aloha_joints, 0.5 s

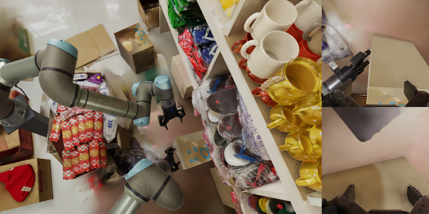R joints 106 -2 98 -226 -100 39, 579 -221 -343, 66 2 -75, 33 90 30, 88. L joints 48 -26 63 -144 -118 57, 642 -89 -81, -12 -52 -85, 98 -22 0, 88. Camera 412 -260 1087, 19 25 -95, 78 -62 0
[0.840, -0.456, 1.107, -2.515, -2.065, 1.003, 1.00, 1.845, -0.041, 1.719, -3.952, -1.742, 0.683, 1.00]

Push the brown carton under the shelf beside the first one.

[0.840, -0.456, 1.107, -2.515, -2.065, 1.003, 1.00, 1.872, -0.042, 1.634, -3.859, -1.818, 0.772, 1.00]
